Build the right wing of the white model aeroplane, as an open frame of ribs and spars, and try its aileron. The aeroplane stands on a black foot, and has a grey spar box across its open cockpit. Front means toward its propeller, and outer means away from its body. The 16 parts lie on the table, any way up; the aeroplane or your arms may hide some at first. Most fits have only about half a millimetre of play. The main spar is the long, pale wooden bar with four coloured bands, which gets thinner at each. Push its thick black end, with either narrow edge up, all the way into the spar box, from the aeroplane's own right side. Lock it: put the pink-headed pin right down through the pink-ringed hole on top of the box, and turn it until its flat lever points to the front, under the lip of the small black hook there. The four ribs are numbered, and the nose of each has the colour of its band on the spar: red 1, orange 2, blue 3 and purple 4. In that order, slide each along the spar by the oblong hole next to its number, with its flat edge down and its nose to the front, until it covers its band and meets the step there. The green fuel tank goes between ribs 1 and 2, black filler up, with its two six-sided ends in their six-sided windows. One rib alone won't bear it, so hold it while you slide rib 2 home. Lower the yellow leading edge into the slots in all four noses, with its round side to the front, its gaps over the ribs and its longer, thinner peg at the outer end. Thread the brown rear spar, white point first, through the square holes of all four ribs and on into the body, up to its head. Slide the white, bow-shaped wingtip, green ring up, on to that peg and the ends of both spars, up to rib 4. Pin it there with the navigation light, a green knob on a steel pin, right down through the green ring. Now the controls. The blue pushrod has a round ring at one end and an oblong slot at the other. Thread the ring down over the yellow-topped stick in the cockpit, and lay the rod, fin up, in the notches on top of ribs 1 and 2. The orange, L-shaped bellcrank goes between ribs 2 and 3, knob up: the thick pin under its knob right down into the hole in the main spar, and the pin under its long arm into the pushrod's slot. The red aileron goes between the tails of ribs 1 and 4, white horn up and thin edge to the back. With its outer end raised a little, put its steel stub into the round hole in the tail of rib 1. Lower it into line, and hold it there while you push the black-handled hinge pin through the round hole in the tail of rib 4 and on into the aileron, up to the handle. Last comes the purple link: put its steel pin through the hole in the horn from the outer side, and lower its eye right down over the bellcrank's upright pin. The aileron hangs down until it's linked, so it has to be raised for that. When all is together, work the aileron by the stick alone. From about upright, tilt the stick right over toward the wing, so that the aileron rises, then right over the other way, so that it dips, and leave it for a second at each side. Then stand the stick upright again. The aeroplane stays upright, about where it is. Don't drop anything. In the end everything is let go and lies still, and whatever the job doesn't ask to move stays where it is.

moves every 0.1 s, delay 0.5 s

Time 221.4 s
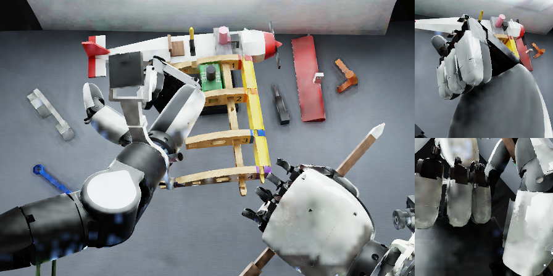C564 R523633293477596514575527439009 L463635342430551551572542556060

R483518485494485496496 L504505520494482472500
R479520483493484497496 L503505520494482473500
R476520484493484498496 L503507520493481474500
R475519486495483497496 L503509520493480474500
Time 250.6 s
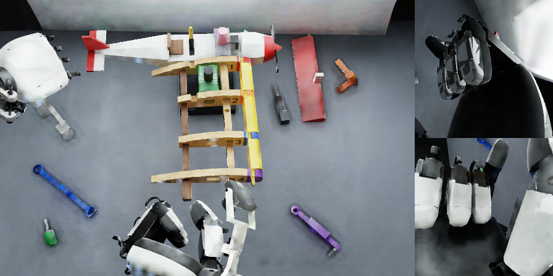C564 R485656302500579561600501499025 L420666358501600500576500564040

L502511500
L501509500
L501505500
L501502500
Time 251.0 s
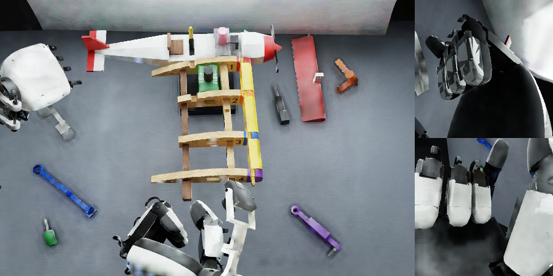C564 R485656302500579561600501499025 L419673358500600500576500565040

hold
hold
hold
L501501499501500499472
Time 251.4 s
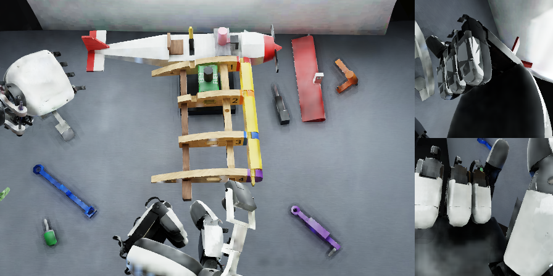C564 R485656302500579561600501499025 L420677358500600499576500565040

L502501499500500499472
L501501498499500500482
L501500499500500500491
L500499500501500500491
L501500500500500500491
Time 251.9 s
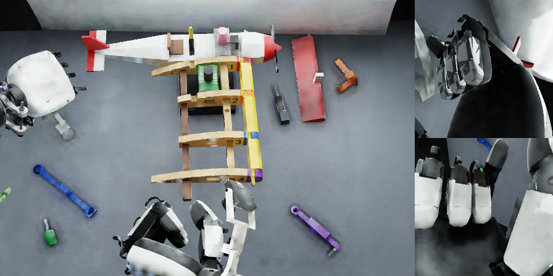C564 R485656302500579561600501499025 L420677358500600500576500565035

hold
hold
hold
R507495506502501500500 L500488500
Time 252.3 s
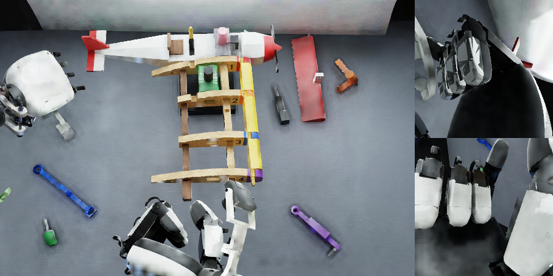C564 R485656302500579561600501499025 L420677358501600500576499565023

R515490512503503500500 L500476501
R526483520506506500500 L500469498500499498490
R534478526508508500500 L499465496501497497490
R543473532510510500500 L507469481496491490490
R549469537512512499500 L519474467492486483490
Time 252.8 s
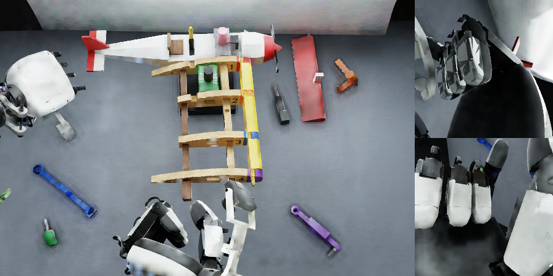C564 R485656302500579562600501499025 L420677358501600500576500565023

R552466539513513499500 L528477457489482479490
R553466539512513500500 L531478453486479476490
R553466538512512499500 L530478454484478476490
R553466538513512499500 L528479457484479477490
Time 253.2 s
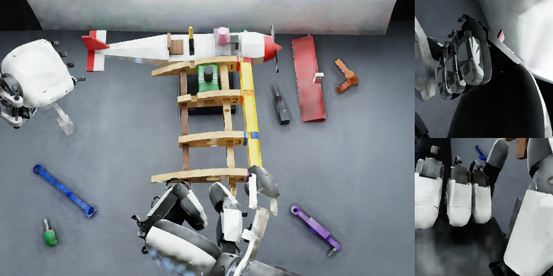C564 R494649309504574567600502492025 L423668355506600497574498567023

R547471533511511499500 L528479460484480477490
R540476528509509499500 L529481462483480476490
R530482521507507499500 L528482465482481475490
R524485517506506499500 L529483466482482474490
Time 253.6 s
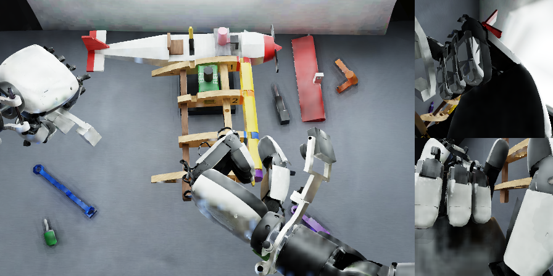C564 R509639321513565575598505479025 L434662342533594488556491582023

R518489513504504500500 L528484471484482475490
R514491510503503500500 L529485474484481473490
R509494506502502499500 L529488477486479472490
R505497503 L527490480488479475490
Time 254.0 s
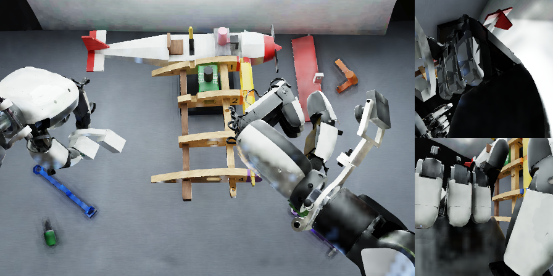C564 R525628333523554581594508468025 L446655327565574483528498596023

R503499501 L527492482488477476490
R502500501 L528494483489475477490
L526496484489474478490
L526498485488474478490
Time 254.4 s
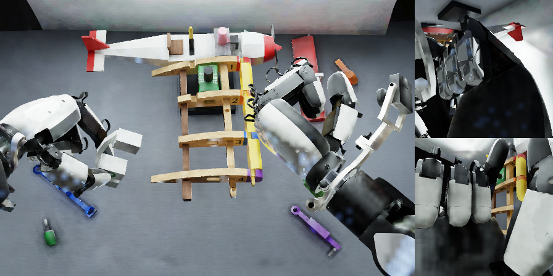C564 R531623338528549583592510463025 L458648315591540489505516599023

L526499486488474478490
L527501486487475478490
L527504486486477478490
L528506487486477478490
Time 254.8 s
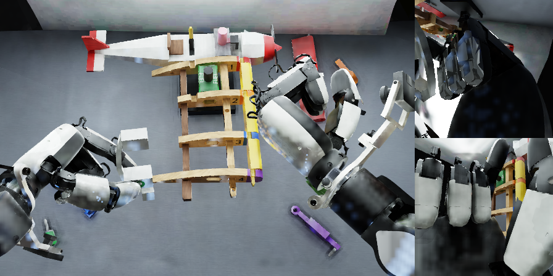C564 R532623338529548583592510462025 L470645308597504522478536591023

L529509487485478479490
L531511486485479478490
L532513487484480477490
L533516487484480478490
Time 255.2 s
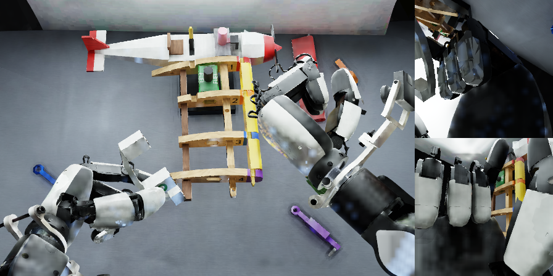C564 R532623338529548583592510462025 L477644304580482558462559571023

L535517486484480478490
L537519484484482477490
L536519484485485480490
L533518486487487484490
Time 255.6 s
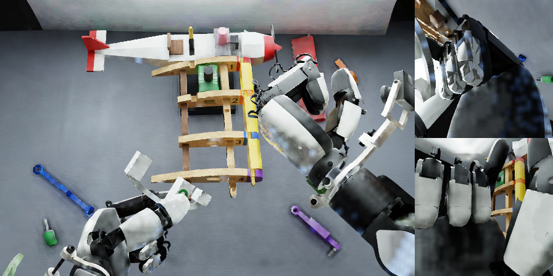C564 R532623338529548583592510462025 L485647301547476585464582544023

L526513494490490488490
L522510499492493491490
L512505508496496495490
L505501515
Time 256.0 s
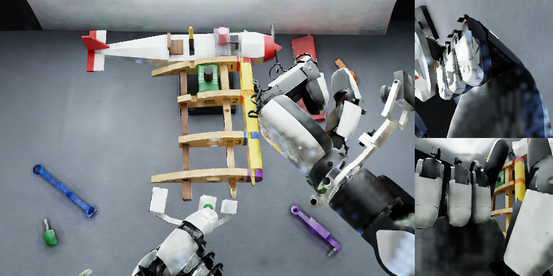C564 R532623338529548583592510462025 L496653296512486598485598515023

L500500512
L498499507
L499499503
hold
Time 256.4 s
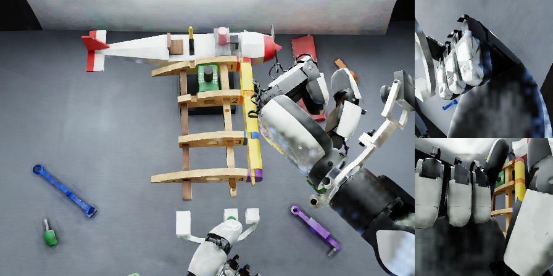C564 R532623338529548583592510462025 L504658294497499600500600500023

L499499502
hold
hold
hold
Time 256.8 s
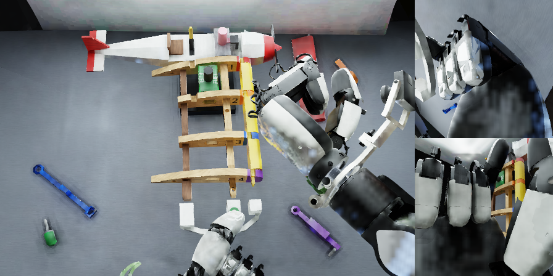C564 R532623338529548583592510462025 L505659298496500600500600500023

hold
hold
hold
L501499501499499499490
L502498501497499498490
L502498501
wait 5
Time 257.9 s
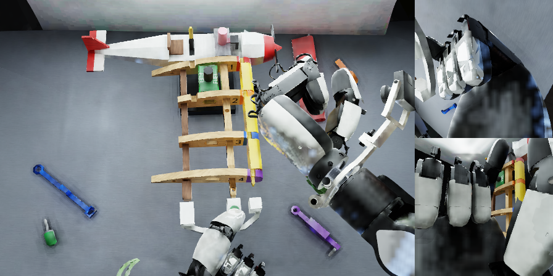C564 R532623338529548583592510462025 L505658298495502600501600498023

L500500501
L500500502
L500500503
L500500503
L500500503
L500500503
L500499504
L500499504
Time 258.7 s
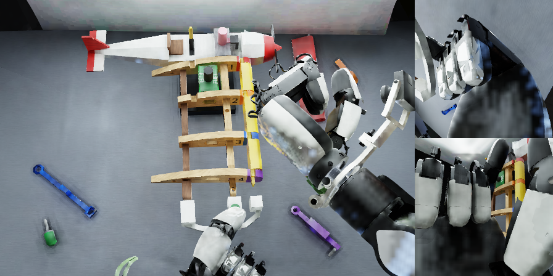C564 R532623338529548583592510462025 L505658299495502600502600498023

L500499504
L500500503
L500500503
L500500503
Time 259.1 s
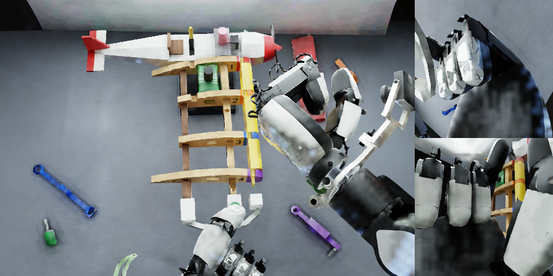C564 R532623338529548583592510462025 L505658299495502600502600498023

L500499503
L500499502
hold
hold
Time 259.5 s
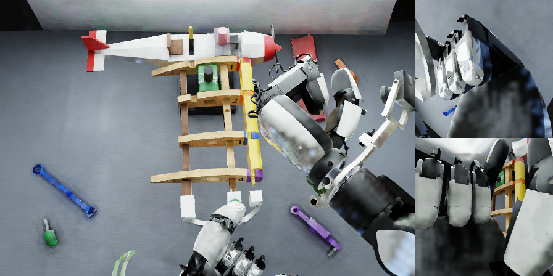C564 R532623338529548583592510462025 L505658301495502600502600498023

hold
hold
hold
L500500503
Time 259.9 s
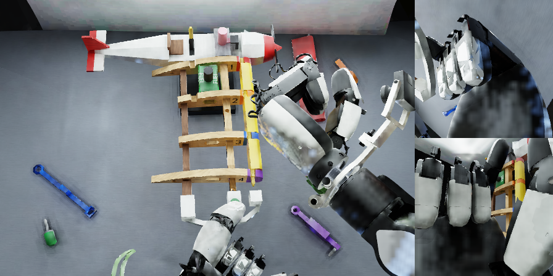C564 R532623338529548583592510462025 L505658301495502600502600498023

L500500504
L499500505
L498500506
L499500504
hold
L500500501
L500500501
L500500502
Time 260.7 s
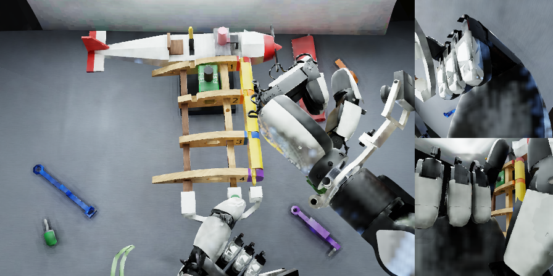C564 R532623338529548583592510462025 L505658302495502600502600498023

hold
hold
hold
hold
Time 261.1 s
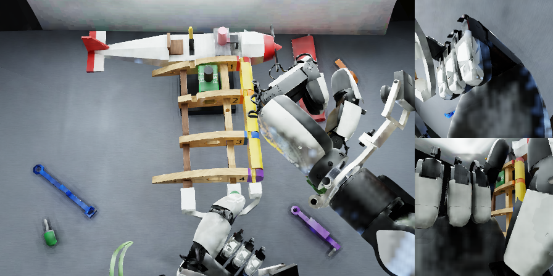C564 R532623338529548583592510462025 L505658304495502600502600498023

hold
L502500502
L503500505500499499490
L502500506
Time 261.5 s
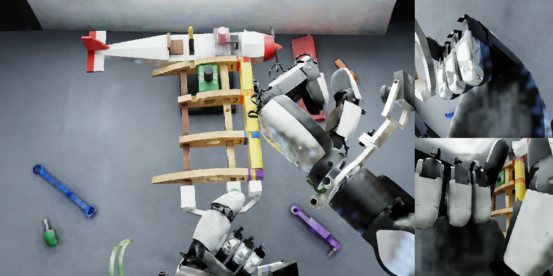C564 R532623338529548583592510462025 L505658304495502600502600498023

L501500505
L501500502
hold
hold
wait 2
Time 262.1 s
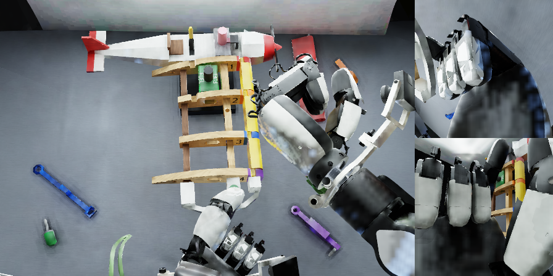C564 R532623338529548583592510462025 L505658306494502600502600498023

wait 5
L500500500500500501519
L500501500500499501519
L500501500500500500510
L501501498500501500508
L500500498499500500506
L500500498499500500505
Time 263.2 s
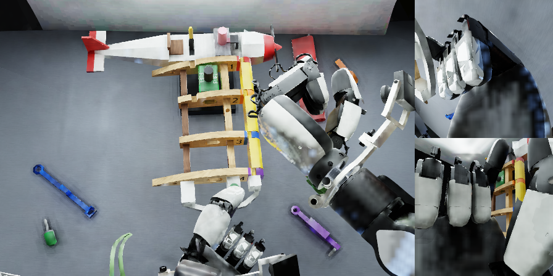C564 R532623338529548583592510462025 L505658306494502600502600498023

hold
hold
hold
L506503489
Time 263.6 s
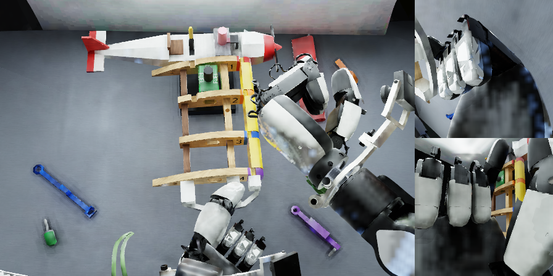C564 R532623338529548583592510462025 L505658307493501600502600499030

L512505478
L511506473501504503500
L508507472502507506500
L486506483507510515500
L469505491511514522500
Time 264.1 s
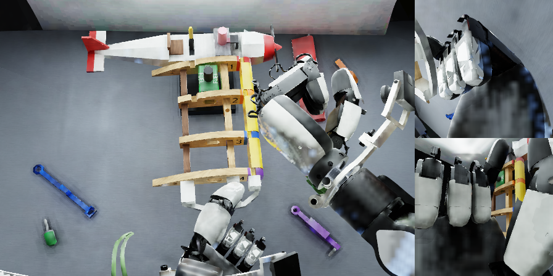C564 R532623338529548583592510462025 L505658307492501600502600499031

L458505498512514526500
L457504502513514528500
L462503503514515528500
L466503502513516527500
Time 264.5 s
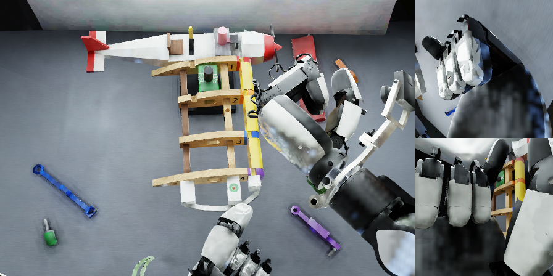C564 R532623338529548583592510462025 L507660299499497600496600503031

L469503503512517528500
L471503505513517528500
L473502505513516527500
L476503503512517527500
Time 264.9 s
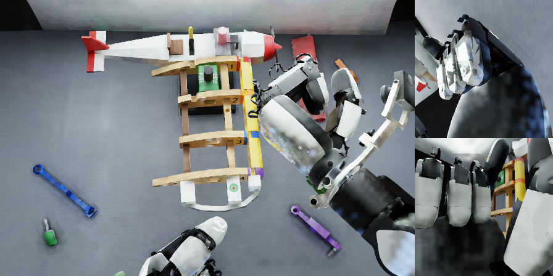C564 R532623338529548583592510462025 L495662297526485595464590524031

L478503503512517527500
L478502504512517527500
L480502504512518527500
L481502504512518527500
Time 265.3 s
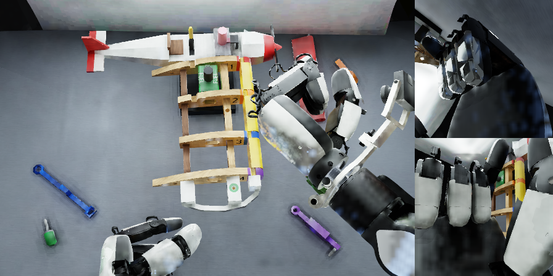C564 R532623338529548583592510462025 L485664296556487582443565550031

L481502505512517527500
L481502504512517527500
L482502504512517527500
L483502503512517527500
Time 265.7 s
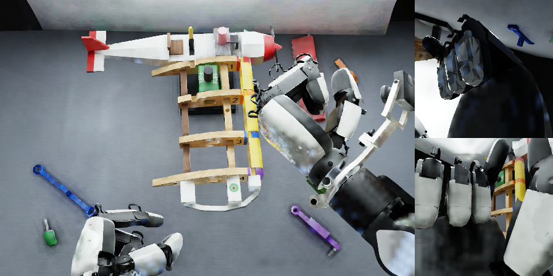C564 R532623338529548583592510462025 L478666296578502562441532574031

L484502503512517527500
L483503503512517527500
L483503503512517527500
L483503502512518527500
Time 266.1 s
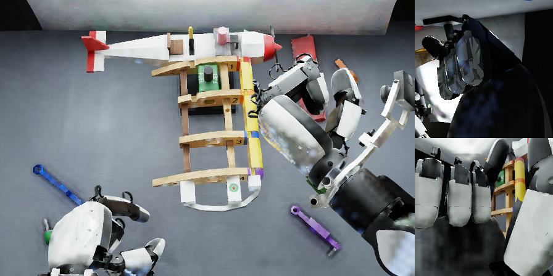C564 R532623338529548583592510462025 L472667297587527542457498590031

L483503502512518527500
L482503502512517528500
L481503501513517527500
L481503501512517527500
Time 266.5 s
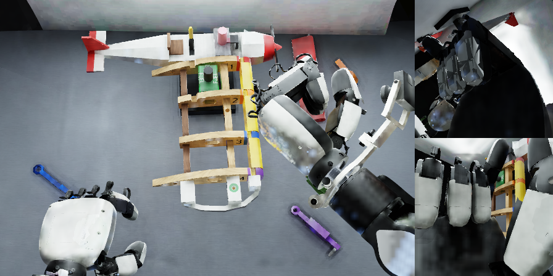C564 R532623338529548583592510462025 L466669297579555528487471595031

L479504501512517527500
L479503501512518527500
L476503500512518528500
L474502499512517528500
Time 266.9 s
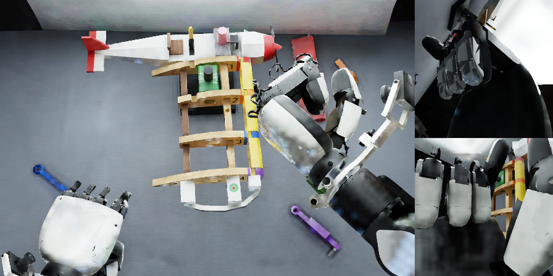C564 R532623338529548583592510462025 L460670298558578522525457587031

L471502499511517528500
L470502498510518528500
L471501499509516525500
L473501499507514521500
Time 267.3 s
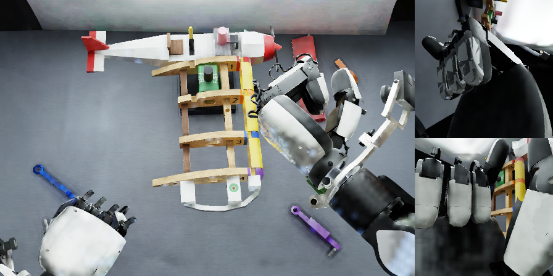C564 R532623338529548583592510462025 L452671298530592526562460568031

L478500499505510516500
L481500500504508513500
L486500500503506510500
L489500500502505508500
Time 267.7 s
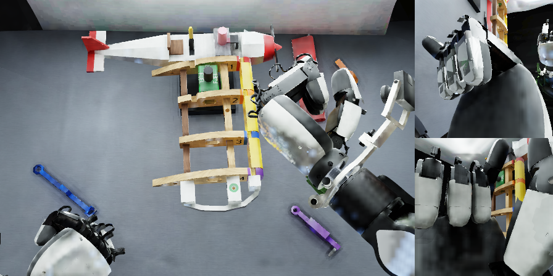C564 R532623338529548583592510462025 L442672297502593537587480544031

L494499500501503504500
L497499501
L498499501
hold
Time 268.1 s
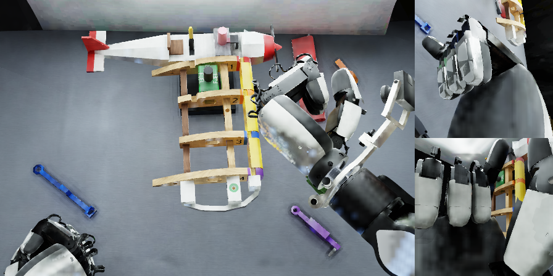C564 R532623338529548583592510462025 L434672296488589545595497531031

hold
hold
hold
hold
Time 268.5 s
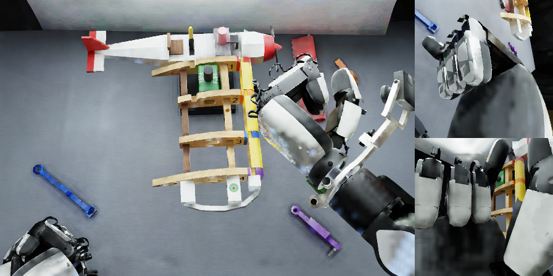C564 R532623338529548583592510462025 L433672296485587546596502527031

hold
L500508501500499500494
L500516503500499500494
L500521503
L502522502499499499500
L502519501
L502515500
L502511500
L502509500499499499500
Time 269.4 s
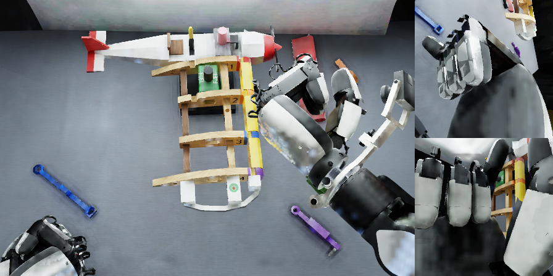C564 R532623338529548583592510462025 L431674297484587547596503527031

L502506500
L501504499
L501504499
L501504499
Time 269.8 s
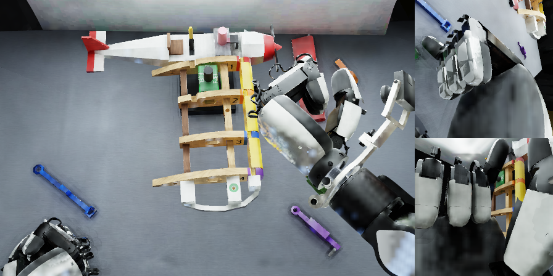C564 R532623338529548583592510462025 L431681298484587547596503528030

L501504499
L502504499
L501503499
L501503499
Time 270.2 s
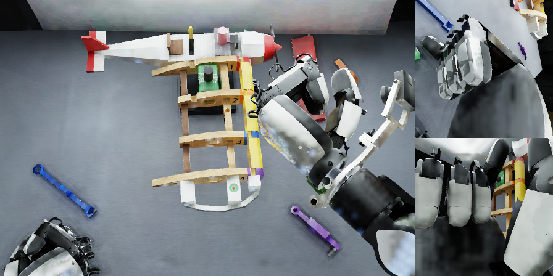C564 R532623338529548583592510462025 L431681298484587547596502528030

L501503499
L501503499
L501503499
L501503499
L501503499
L501504499499499500472
L501506499500499500472
L503504498500500500485
L502502498499500500491
L502502498499500499491
L501502498499500500491
L502503498
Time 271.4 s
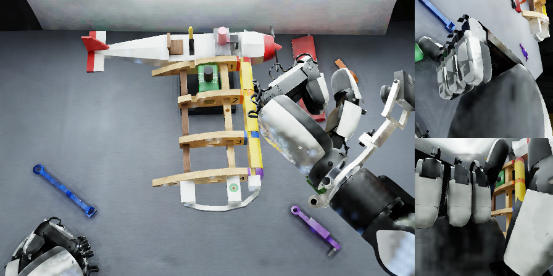C564 R532623338529548583592510462026 L430682299483587547596503529016

L502502498
L501502498
L501502499
L501502499
L501502498
L501502499
L501502499
L501502499
L501502499
L501502499
R499502498495500504540 L501490497
R499505496490500508540 L502478497499501499491
R499508493485501512540 L504467500499498499491
R498510491481502514540 L504459507500495500491
R498513489477503517533 L520457510494487498491
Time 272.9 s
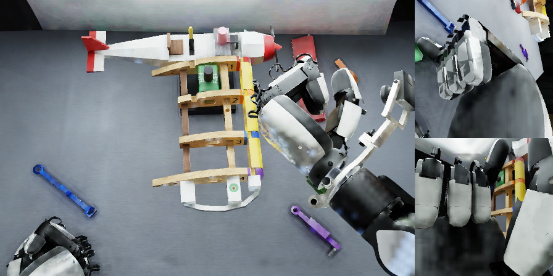C564 R532623338529548583592510462026 L430682299483586547595503530013

R498515488475504520523 L537456513489480495491
R500515488474505521514 L550454512485479488491
R501515490474505520509 L554456510483481484491
R501514490474506520506 L552459512481485481491
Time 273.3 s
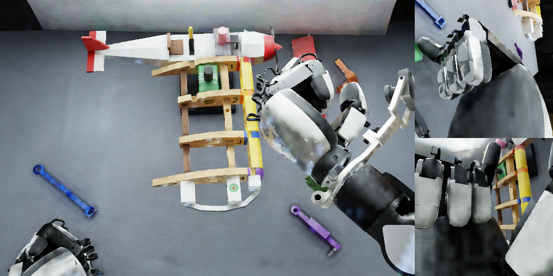C564 R532626337523564573590515459062 L433678296484589542595503531013

R501515491474507520505 L552464511479490478491
R502515491474508520500 L550468511478496477491
R502515491474508519500 L550472511477500476491
R501516491474509518500 L545476513476504478491
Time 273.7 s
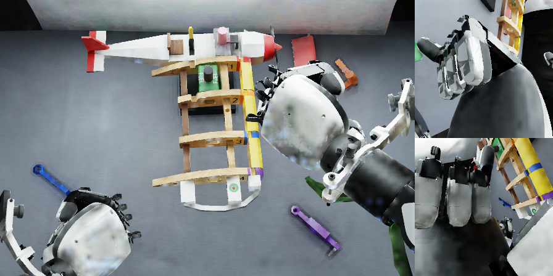C564 R531633332503590543582522447085 L450664300487597519584501554013

R499517491473509518500 L546479513476508479491
R498517490473509518500 L544483513476511481491
R498518490473509518500 L545485512474511481491
R498519490472510517500 L539489512478511484491
